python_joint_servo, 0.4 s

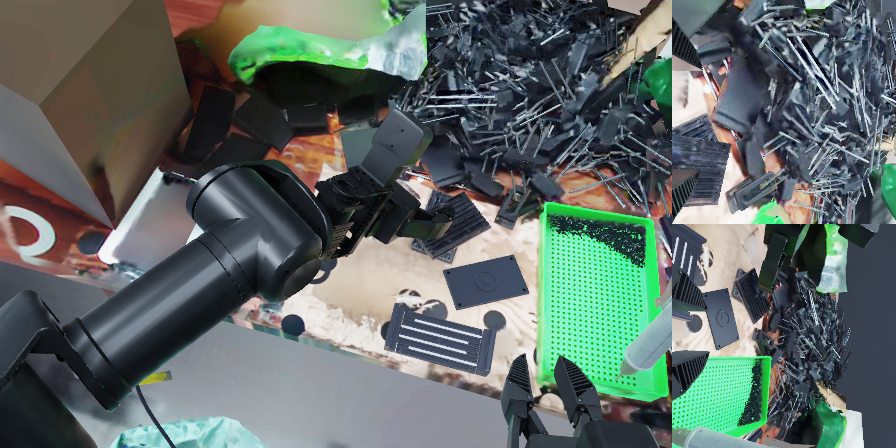R joints 34 -49 24 -156 -42 20 -66, 315 -202 139, 89 -13 -43, -14 -99 0, 33. L joints -59 11 -71 -69 54 37 3, 592 -135 41, 49 -60 -63, -78 -63 -1, 80. Camera 155 17 770, 48 -3 -88, -7 -100 0
right.servo_j([0.588, -0.848, 0.412, -2.714, -0.729, 0.343, -1.149])
right.gripper.move(0.033)
left.servo_j([-1.035, 0.189, -1.231, -1.207, 0.944, 0.654, 0.046])
left.gripper.move(0.080)

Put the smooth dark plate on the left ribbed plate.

left.servo_j([-0.941, 0.170, -1.112, -1.188, 0.985, 0.592, 0.318])
